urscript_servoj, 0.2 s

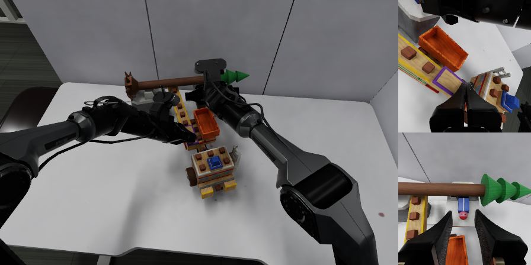R joints 39 134 -116 -34 34 42, 538 21 167, 75 20 -63, 26 -97 1, 34. L joints -17 105 -66 -67 41 56, 379 52 146, 27 -71 -65, -49 -68 55, 0. Camera 13 -10 697, 57 6 -82, 11 -99 0
servoj([0.6804, 2.3397, -2.0263, -0.5849, 0.5960, 0.7405]) # right
rq_move(167) # right
servoj([-0.2968, 1.8288, -1.1487, -1.1708, 0.7132, 0.9697]) # left
rq_move(255) # left

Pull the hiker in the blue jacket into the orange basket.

rq_move(169) # right
servoj([-0.2999, 1.8519, -1.1206, -1.1665, 0.6846, 0.9796]) # left
